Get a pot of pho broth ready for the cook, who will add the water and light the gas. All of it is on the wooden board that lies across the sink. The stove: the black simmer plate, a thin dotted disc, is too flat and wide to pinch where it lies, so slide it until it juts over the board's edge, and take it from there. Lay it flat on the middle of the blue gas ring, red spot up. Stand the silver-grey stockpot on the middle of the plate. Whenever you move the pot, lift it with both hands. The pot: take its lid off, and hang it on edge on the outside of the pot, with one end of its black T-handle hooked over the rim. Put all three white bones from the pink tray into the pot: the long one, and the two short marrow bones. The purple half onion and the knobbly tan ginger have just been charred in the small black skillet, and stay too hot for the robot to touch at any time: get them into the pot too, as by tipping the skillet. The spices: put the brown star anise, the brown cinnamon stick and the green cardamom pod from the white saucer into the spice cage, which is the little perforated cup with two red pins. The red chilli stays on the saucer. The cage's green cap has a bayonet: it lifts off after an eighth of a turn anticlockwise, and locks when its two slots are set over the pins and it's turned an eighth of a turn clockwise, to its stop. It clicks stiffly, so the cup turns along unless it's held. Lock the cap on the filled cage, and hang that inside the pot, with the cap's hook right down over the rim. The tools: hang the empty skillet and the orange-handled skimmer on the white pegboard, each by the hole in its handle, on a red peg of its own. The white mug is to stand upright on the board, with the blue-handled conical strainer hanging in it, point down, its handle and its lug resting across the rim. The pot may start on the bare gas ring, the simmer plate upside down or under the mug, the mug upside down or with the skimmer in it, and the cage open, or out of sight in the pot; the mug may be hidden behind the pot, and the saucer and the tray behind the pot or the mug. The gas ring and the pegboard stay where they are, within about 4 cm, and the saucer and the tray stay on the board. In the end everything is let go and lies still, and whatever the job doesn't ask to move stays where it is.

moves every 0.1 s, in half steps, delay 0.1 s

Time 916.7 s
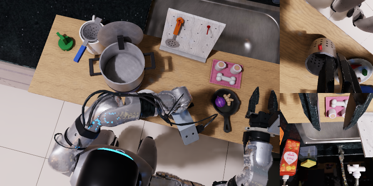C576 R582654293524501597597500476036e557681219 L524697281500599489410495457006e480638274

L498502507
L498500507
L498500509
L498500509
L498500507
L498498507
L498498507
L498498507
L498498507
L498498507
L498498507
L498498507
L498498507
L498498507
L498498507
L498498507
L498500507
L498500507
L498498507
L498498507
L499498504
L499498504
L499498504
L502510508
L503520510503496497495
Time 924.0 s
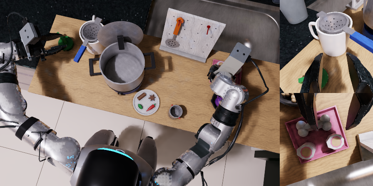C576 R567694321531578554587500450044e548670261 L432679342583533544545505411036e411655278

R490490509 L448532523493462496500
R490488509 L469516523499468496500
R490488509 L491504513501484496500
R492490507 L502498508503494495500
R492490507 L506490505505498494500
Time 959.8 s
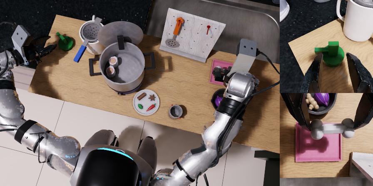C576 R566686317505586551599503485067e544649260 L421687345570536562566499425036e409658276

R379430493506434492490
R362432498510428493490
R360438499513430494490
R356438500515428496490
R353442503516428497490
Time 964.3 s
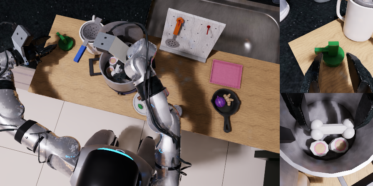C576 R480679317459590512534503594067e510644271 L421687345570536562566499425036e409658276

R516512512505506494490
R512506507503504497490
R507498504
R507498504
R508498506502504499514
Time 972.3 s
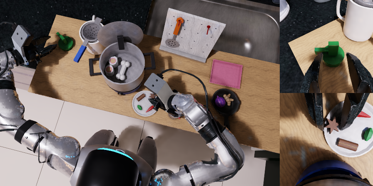C576 R506704300446576536554499584026e555659249 L421687345570536562566499425036e409658276

R497502497498500501475
R497502497498500501475
R496502495
R496502495
R496502495
R496502495
R496502495
R496502495
R497500497
hold
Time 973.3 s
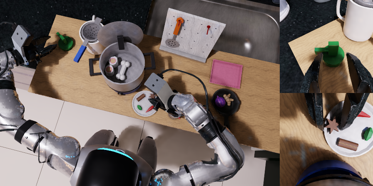C576 R506704300446576536555500584026e555659249 L421687345570536562566499425036e409658276

R499478498
R499454498
R504426501498500501490
R512410507496504501490
R542414480492504500490
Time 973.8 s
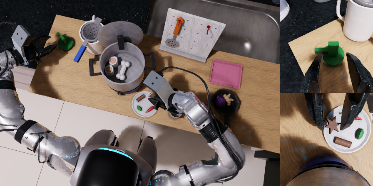C576 R507693300446577534554500584026e555655247 L421687345570536562566499425036e409658276

R563422451492502500490
R585450434497502497490
R589474433505500494490
R568506453507500494490
R549526475505500494490
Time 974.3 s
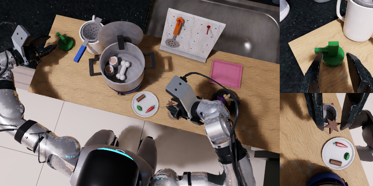C576 R523683287447578535557502582026e557651234 L421687345570536562566499425036e409658276

R523526491
R515512500
R505502503
R505502503
R505502503
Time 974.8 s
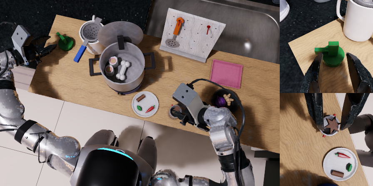C576 R525686286447578533555502583026e557652229 L421687345570536562566499425036e409658276

R505502503
R505502503
R505502503
R505502503
R505500503
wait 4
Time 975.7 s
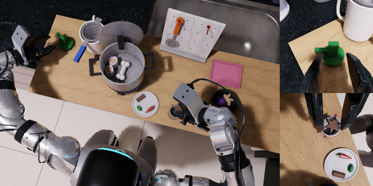C576 R525686286448578534556501583026e558653229 L421687345570536562566499425036e409658276

R499512498502500501490
R499526498
R497536497
R494534500
R494520500
R494508500
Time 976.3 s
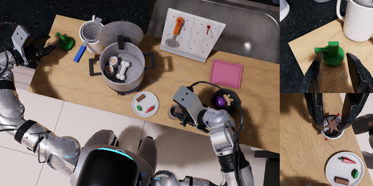C576 R526692286449578535556500583026e558654228 L421687345570536562566499425036e409658276

R495500497
R495500497
R495500497501500502514
R495500497501498502511
R495500497501498502508
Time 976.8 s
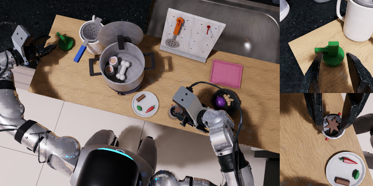C576 R526692286449578536556499583036e558654228 L421687345570536562566499425036e409658276

R495500497
R497500497
R497500497
R497500497
R496500499
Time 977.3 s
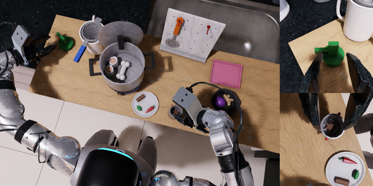C576 R526692286448578536556499583036e558654227 L421687345570536562566499425036e409658276

R496500499
hold
R496500499
R496500499
R498500499
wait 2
R489480505
R480460510
R453450524503498503500
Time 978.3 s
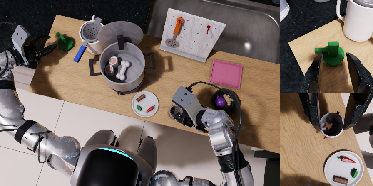C576 R524691286448578535555500583036e558654229 L421687345570536562566499425036e409658276

R431452535506498507500
R402470537513492511500
R390484532518490513500
R392508515523490521493
R396524501524492524493
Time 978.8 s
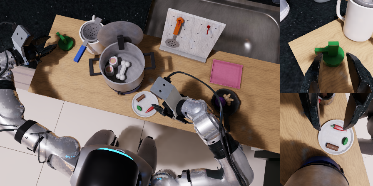C576 R506686293441572537550496586035e556652240 L421687345570536562566499425036e409658276

R430536483518508528500
R459538474510522528500
R489534478505526524500
R498530486503522518500
R503514495505512509500
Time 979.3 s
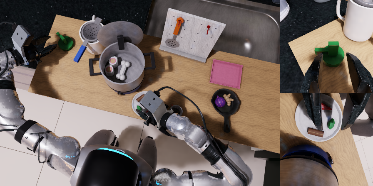C576 R496695289434557549560501580030e558659238 L421687345570536562566499425036e409658276

R500504500505504503500
hold
hold
hold
R499512502504502499500
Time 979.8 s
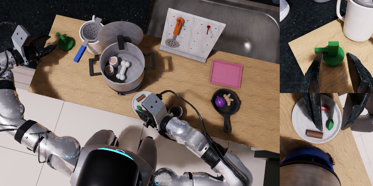C576 R496696289434555552563502578030e559660236 L421687345570536562566499425036e409658276

R497522503
R495528504
R495528506502502499500
R495526506
R495524506
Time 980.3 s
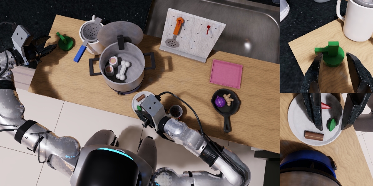C576 R495702290435554553564501577030e559663237 L421687345570536562566499425036e409658276

R499514502
R501506502
R504506499501500498470
R504506499499500498470
R501504498499500498484
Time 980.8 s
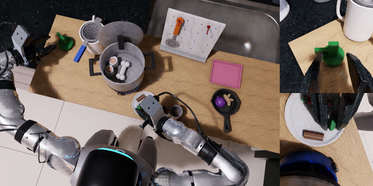C576 R494703290435553554564500576012e559664238 L421687345570536562566499425036e409658276

R502502499499500498489
R501502498499500498489
R502502499499500498489
hold
hold
R501502498
R501502498
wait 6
R502480499
R502458499
R491446498501488496490
R478448496503476489490
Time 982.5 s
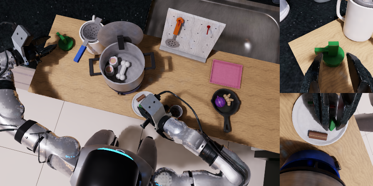C576 R495698291437555555564497577012e558661239 L421687345570536562566499425036e409658276

R489464497496464480490
R505476503491462477490
R529484513488470481490
R543484519489476484490
R562476520490486486490
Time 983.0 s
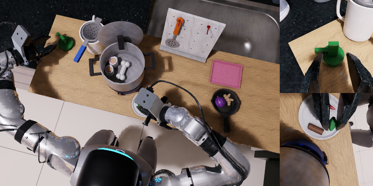C576 R497693291434567534542495591012e557656242 L421687345570536562566499425036e409658276

R571470517492492488490
R593466504494504485490
R608464494493512483490
R603472483494520485490
R586482475492522488490
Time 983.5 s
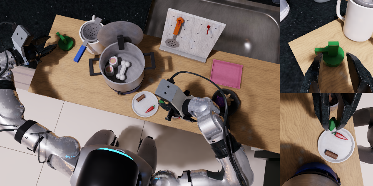C576 R515687291442575530543497590012e557653238 L421687345570536562566499425036e409658276

R557498473493522496490
R533506478492520500490
R513506486495510504490
R500502494
R496500499
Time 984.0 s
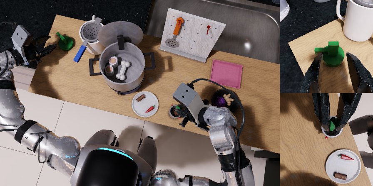C576 R526687286449579534556500583012e558653229 L421687345570536562566499425036e409658276

R494498502
R494498502
R494498502
R494498502
R494498502
R494498502
R494498502
R496498501
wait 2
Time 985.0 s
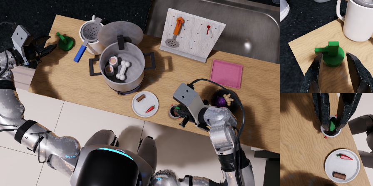C576 R526687286448579534556501583012e558653229 L421687345570536562566499425036e409658276

hold
R498510499
R495522497
R495532497
R495534497
R498520499
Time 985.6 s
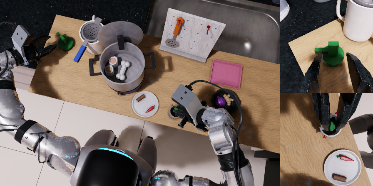C576 R525691286448579534556501583012e558653229 L421687345570536562566499425036e409658276

R498508499
hold
hold
R502500499499500498514
R502500499499500498511
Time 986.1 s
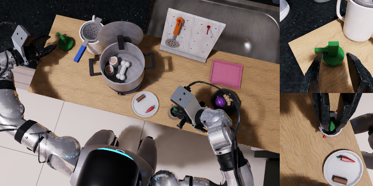C576 R525693286448578534555501583013e558654229 L421687345570536562566499425036e409658276

R502500499499500498508
hold
hold
hold
hold
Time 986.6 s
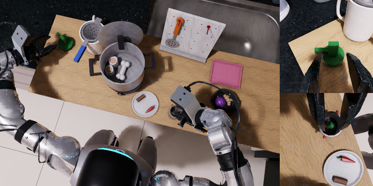C576 R525693286448579534556501583022e558654229 L421687345570536562566499425036e409658276

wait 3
R491482505
R482462511
R453462526502496499500
R429474535501492502500
R410502534501492512512
R405518532502498522512
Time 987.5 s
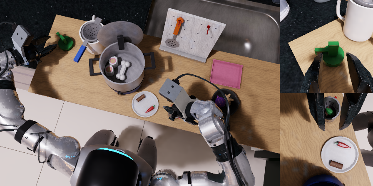C576 R513688291448579531550499587027e557653238 L421687345570536562566499425036e409658276

R412528519509506533516
R416524512516510535510
R435516504525520535510
R444508502530526531506
R469502501531536528500
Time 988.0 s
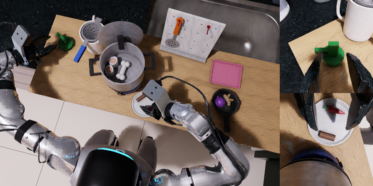C576 R499697294437563546559501581047e557659242 L421687345570536562566499425036e409658276

R488502503531544527500
R506500507523540521500
R515502510515534516500
R513496509509520510500
R507498504506508505500
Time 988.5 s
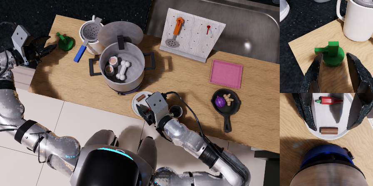C576 R499698295445547569578500563048e559664236 L421687345570536562566499425036e409658276

hold
hold
hold
hold
hold
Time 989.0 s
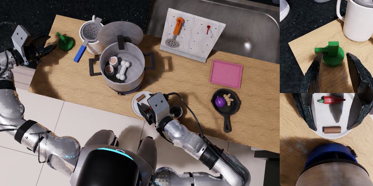C576 R500698296446545571579500561048e559664235 L421687345570536562566499425036e409658276

hold
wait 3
R492514507
R483526513498502501500
R481532520
R488530522
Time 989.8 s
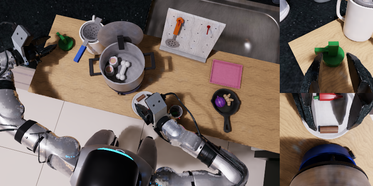C576 R497701297445545570579501562048e559667238 L421687345570536562566499425036e409658276

R494518514
R501508510
R503502503502502499460
R501502502500502500460
R500502500500500500465
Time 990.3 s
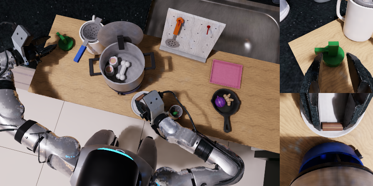C576 R496703299446545571580500560033e558670242 L421687345570536562566499425036e409658276

R499502498499498498470
R498502499499498498470
R499502498499500498470
hold
hold
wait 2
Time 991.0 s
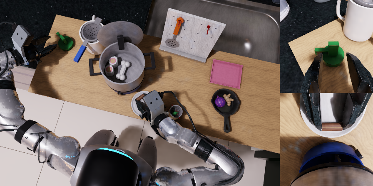C576 R496703299447545572580500560031e558668241 L421687345570536562566499425036e409658276

R498478499
R498456499
R504446499491490498490
R512450499484484496490
R524470497476474488490
R530486496472470483490
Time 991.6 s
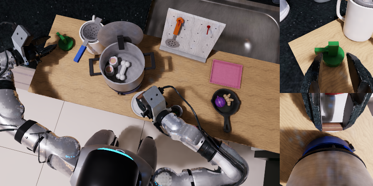C576 R497695299443550565575499566031e558662241 L421687345570536562566499425036e409658276

R537494498475468478490
R535492498479466477490
R536486502487466477490
R536482502491468477490
R536476502498470480490
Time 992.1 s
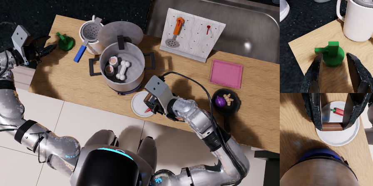C576 R503693297439569538554501584031e556656244 L421687345570536562566499425036e409658276

R533474499499468482490
R536468496502466485490
R535462492505464488490
R547460482506464492490
R555458476505464494490
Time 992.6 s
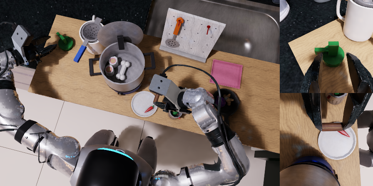C576 R511687293439577519527497596031e556653244 L421687345570536562566499425036e409658276

R569474464499468496490
R573486458498470499490
R560508464496480499490
R543522475496486499490
R522516489498492499490
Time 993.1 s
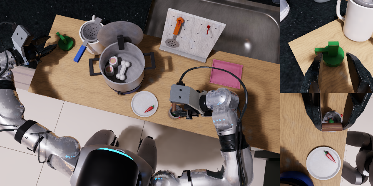C576 R524686285438578504508501600031e557654239 L421687345570536562566499425036e409658276

R510504499
R503496503
R501496504
R501496504
R501496504
R499496504
R499496504
R499496504
R501496504
R501496504
R501496502
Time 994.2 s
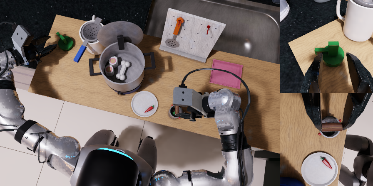C576 R525687285438579503506501600031e557655238 L421687345570536562566499425036e409658276

R499496502
R499496502
R501496502
R501496502
R499496502
R499496502
R501496502
R501496502
R499496502
R499496502
R501496502
R501496502
R501496502
R501510502502502501490
R502522501
R500532500
R500532500
R501520502
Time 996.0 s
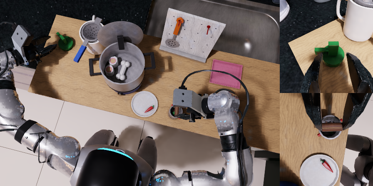C576 R525692284438578503507502600031e558656238 L421687345570536562566499425036e409658276

R501508502
hold
hold
hold
R500498500502500501516
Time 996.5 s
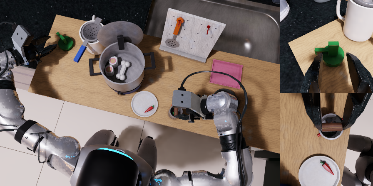C576 R525694285438578503507501600031e558656238 L421687345570536562566499425036e409658276

R500498500502500501516
R500498500501500502513
hold
hold
hold
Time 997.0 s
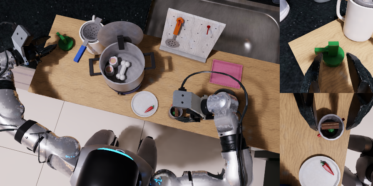C576 R526694285438578504507500600045e558657237 L421687345570536562566499425036e409658276

hold
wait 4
R498500501503502510516
R498502501504506520516
R496500501506508529519
R497496503508508533511
